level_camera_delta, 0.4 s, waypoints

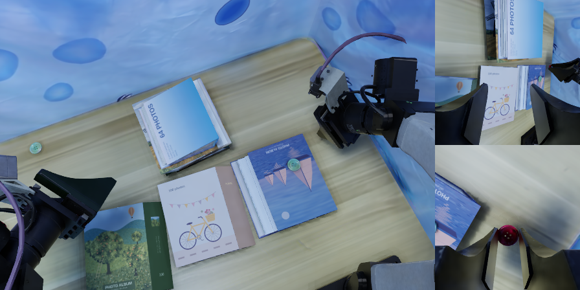R 224 713 278, -48 79 38, 62 0 79, 26. L -206 585 118, 27 50 82, 61 -75 26, 54. Camera 762, -1 95 32, 100 1 0

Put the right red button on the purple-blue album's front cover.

R461454426503501501486 L500500500500500500501
